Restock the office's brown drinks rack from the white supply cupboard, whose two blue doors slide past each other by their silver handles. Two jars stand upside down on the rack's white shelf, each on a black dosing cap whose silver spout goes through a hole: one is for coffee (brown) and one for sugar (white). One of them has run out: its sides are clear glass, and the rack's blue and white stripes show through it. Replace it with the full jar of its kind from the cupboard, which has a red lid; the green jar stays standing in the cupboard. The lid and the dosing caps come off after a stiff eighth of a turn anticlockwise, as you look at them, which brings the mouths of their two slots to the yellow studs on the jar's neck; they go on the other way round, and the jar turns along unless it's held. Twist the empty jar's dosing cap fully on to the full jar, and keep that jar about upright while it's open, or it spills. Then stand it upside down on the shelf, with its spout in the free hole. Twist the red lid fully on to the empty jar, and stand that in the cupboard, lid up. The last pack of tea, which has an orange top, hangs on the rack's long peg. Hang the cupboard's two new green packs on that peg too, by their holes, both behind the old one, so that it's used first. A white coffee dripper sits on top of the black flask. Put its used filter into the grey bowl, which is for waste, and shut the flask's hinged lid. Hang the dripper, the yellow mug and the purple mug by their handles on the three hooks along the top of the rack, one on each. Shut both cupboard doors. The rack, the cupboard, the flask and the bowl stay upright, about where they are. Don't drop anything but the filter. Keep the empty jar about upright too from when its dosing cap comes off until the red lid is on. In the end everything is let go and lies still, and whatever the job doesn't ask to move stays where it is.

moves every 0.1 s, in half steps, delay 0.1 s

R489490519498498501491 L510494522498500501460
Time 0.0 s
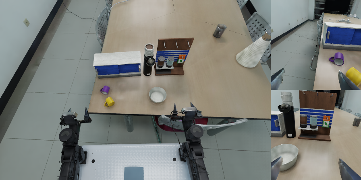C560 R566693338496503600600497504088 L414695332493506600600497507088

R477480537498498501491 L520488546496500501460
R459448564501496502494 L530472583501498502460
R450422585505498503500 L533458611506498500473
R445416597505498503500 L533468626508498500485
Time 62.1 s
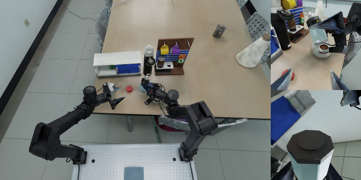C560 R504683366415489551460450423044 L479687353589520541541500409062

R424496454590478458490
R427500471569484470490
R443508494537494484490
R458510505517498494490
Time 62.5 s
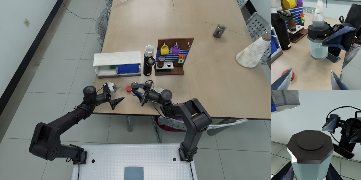C560 R491683359407488535465496406044 L479687353589520541541500409062

R479508507506500498490
R493502504
hold
hold
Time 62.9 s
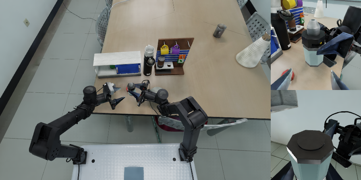C560 R488684360407488535465498406044 L479687353589520541541500409062

hold
L512506505498500499496
L523510509
L539516515495498495500
L549516522494496493500
L548514525497496495500
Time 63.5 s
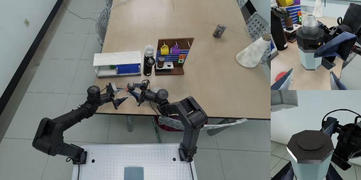C560 R488684360407488535465499406044 L486691355590521538540496408059

L542504526
L533500523
L525500516
L511498512
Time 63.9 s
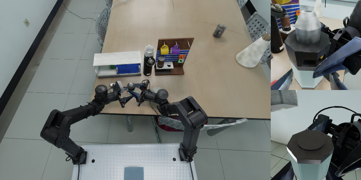C560 R488684360407488534465499406044 L493693358590520539540496409059

L502496508
L497496505
L497496505
L497498505
L499498504
L499498502
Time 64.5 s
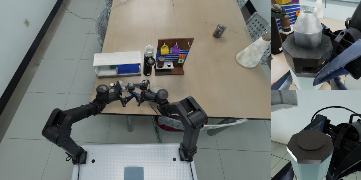C560 R488684360407488534465499406044 L493693358590519539541496409059

hold
hold
hold
L500500500498500501473
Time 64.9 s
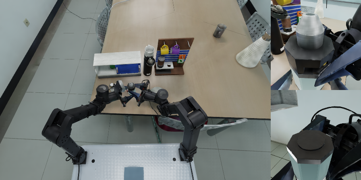C560 R488684360407488534465499406044 L493693359590519540541496409059

L500500500498500501473
L500500500500500500484
L499500498500500500489
L499500498500500500489
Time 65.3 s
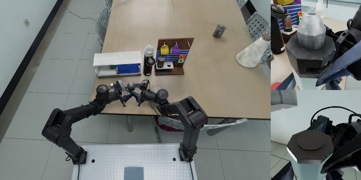C560 R488684360407488534466499406044 L493693359589519540542496409044

L500500500500500500489
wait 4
R501500502500502500516
R500500500500502500516
R500502500500500500512
R499506498 L502494501
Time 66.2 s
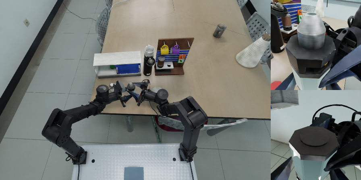C560 R488683360407487535464500407058 L493694359589520540542495409044

R499506498 L502494501
R499506498 L501494502
R500504500 L501494502
L501496502
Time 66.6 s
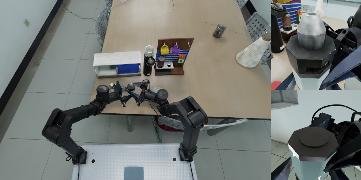C560 R488683360407487535465500406058 L493693358589520540542495409044

R500504500
R500498500
R500494500
R500484500499498498500
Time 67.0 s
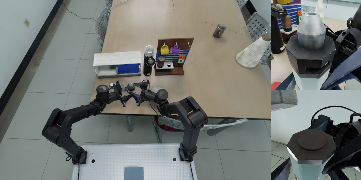C560 R488684360407488535465499406058 L493693359589520540542496409044

R499476498
R499472498500496500500
R500476500
R499478498499496498500
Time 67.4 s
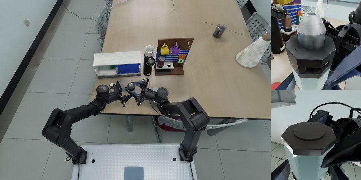C560 R487680360406489532468499405058 L493693359589520540542496409044

R501482498
R501490498
R500494500
R500494500
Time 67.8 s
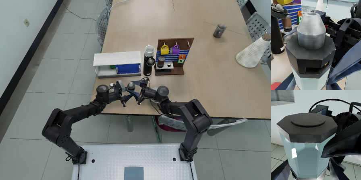C560 R488678360406490532468498405058 L493693359589520540542496409044

R500494500
R500494500
R500494500
hold
hold
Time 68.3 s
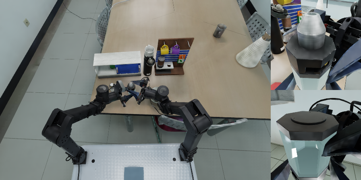C560 R488678360406489531469499405058 L493693359589520540542496409044

hold
hold
R500500500500500500474
R500500500500500500474
R500500500500500500484
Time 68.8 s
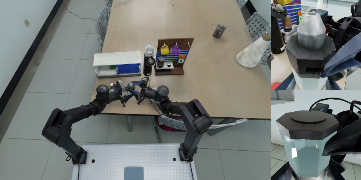C560 R488678360406489532468499405044 L493693359590519540542496409044

R499500498500500500489
R500500500500500500489
R502500499500500500489
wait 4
R499500498500494500490 L500500500498506501490
R499500498500490500490 L499500498500512500490
R497502497500480500490 L499502498500520500490
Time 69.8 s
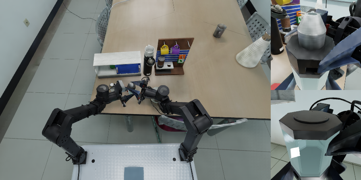C560 R488677360405489530470500405044 L494692358591519537539495408044

R497504497498474501490 L497504497501526502490
R498504492498470501490 L498504494501532502490
R497502490498470501490 L500504492500534500490
R497504490498468501490 L500504492498534501490
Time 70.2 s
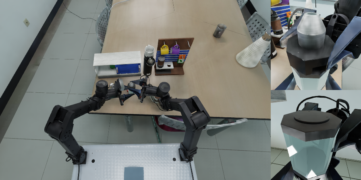C560 R488677360402488515485499401044 L494692359596518522522497403044

R498504492498468501490 L497504490498532501490
R500504492498474499490 L497504490498528501490
R500504492498480499490 L497504488498524501490
R498504494498488499490 L497504490498514501490
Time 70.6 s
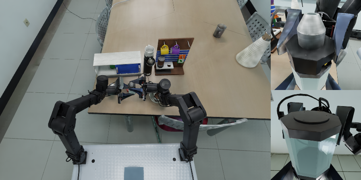C560 R488677359401488500500499400044 L494692359598518506506498400044

R499504496498494501490 L496506493496506501490
R499490498 L497504495
R498474501 L497504495
R498464501 L497504495
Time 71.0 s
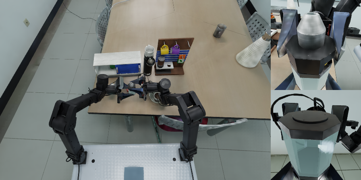C560 R488676359401488498503498400044 L494692358598519504504498400044

R499458502 L497504497
R499474502
R499490504 L503500495
R499500504 L503500495
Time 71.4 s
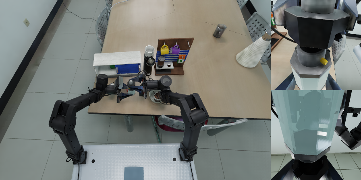C560 R488671359401488497503499400044 L493693358598519504505496400044

L503500495
R499498502 L501500498
R499498504 L501500498
R499498504
hold
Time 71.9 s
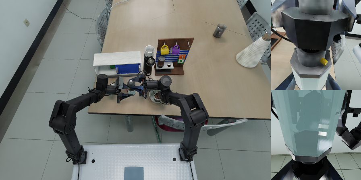C560 R488671359401488497503498400044 L493693358598519503504496400044

hold
hold
L481506499
L465514499
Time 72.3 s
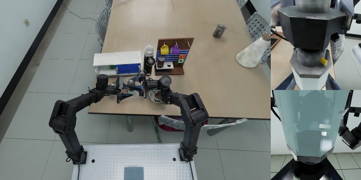C560 R488671359401488497503498400044 L493693358598519503503496400044

L434542499502488499490
L414564495502476501490
L404580496507462502490
L403582500509454504490
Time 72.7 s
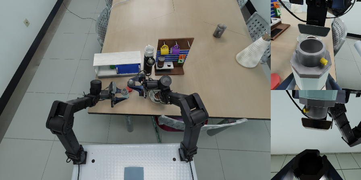C560 R488671359401488498503498400044 L478706355597520514516494401044

L413582506509454504490
L421582508509458504490
L455572510507472502490
L482558511506486500490
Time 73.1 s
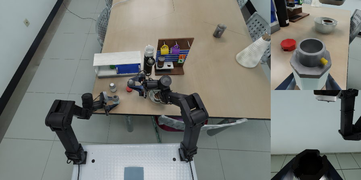C560 R488671359401488498503498400044 L464722355590522537539497408044

L494532510506494500490
L496516507
L498504507
L497504505
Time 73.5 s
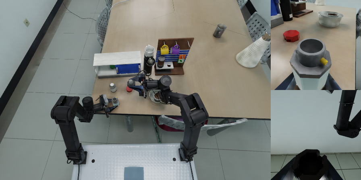C560 R488671359401488498503498400044 L464726355590520538539500408044

L497502505
L497502505
L495504505
L495502505
L497502505
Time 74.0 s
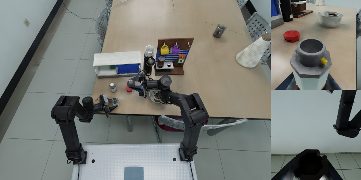C560 R488671359401488498503498400044 L464726355590520539540500408044

L497504503
L497502503
hold
hold
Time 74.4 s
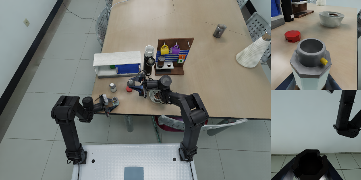C560 R488671359401488498503498400044 L464726356590520540540500408044

L500502500498500501520
L500502500498500501520
L500502500500500500514
hold
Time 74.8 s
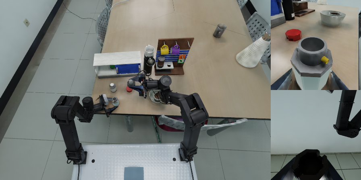C560 R488671359401488498503498400044 L463727356589521540541500409062

hold
hold
hold
L492494494
L481488489
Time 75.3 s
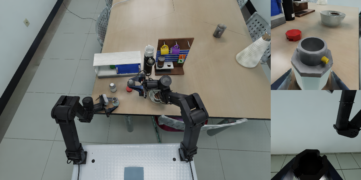C560 R488671359401488498503498400044 L463727356589521540541500409062

L464478482
L457472476
L446474483498510501500
L440478493498518501500
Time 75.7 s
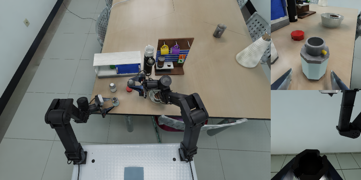C560 R488671359401488498503498400044 L455722354589521540541500409062

L445484520498520501500
L457490540498520499500
L466492554498518499500
L469494556496516499500
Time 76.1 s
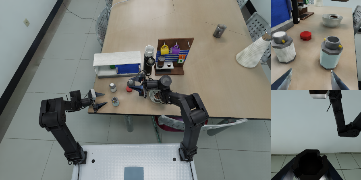C560 R488671359401488498503498400044 L444719363592522531532502405062

L474492560497514497500
L477490562497512497500
L498496550497510495500
L516500537497506495500
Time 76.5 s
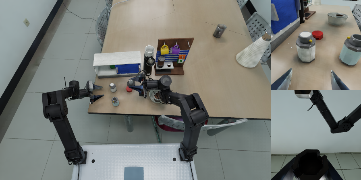C560 R488671359401488498503498400044 L440719377594523525525502403062

L530504519497504495500
L532502510
L519500503
L509498502
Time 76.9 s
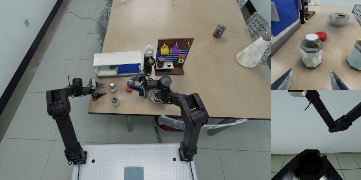C560 R488671359401488498503498400044 L445721379595522523523501403062

L502496499
L501496498
L501496498
L501496498
